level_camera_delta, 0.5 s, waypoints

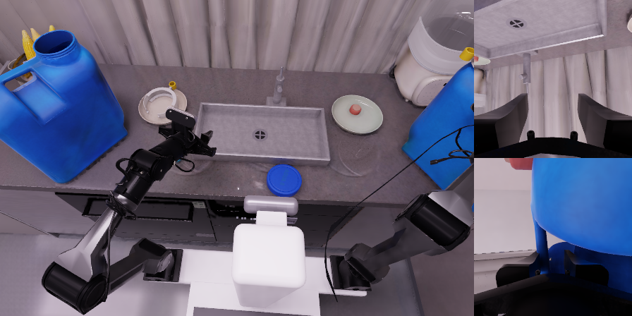R 730 497 464, 78 19 60, -15 98 -12, 29. L -110 610 462, 37 49 79, -89 -3 45, 53. Camera 857, -1 85 52, 100 1 0

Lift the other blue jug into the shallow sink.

R498463498504500496471 L508504500498501497499
